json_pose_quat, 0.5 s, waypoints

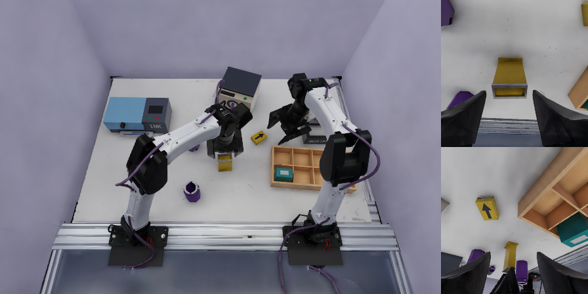R 343 -192 133, 1 15 -99, -89 -46 -7, 73. L 275 2 105, 24 2 -97, 10 -99 0, 72. Camera -150 10 957, 47 1 -88, 0 -100 -1
{"right": {"position": [0.343, -0.192, 0.133], "rotation": [0.065, -0.852, 0.518, 0.036], "gripper": 0.073}, "left": {"position": [0.275, 0.002, 0.105], "rotation": [0.005, -0.991, -0.050, -0.122], "gripper": 0.072}}

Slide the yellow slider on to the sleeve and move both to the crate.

{"left": {"position": [0.278, 0.002, 0.132], "rotation": [0.003, -0.991, -0.050, -0.124], "gripper": 0.073}}
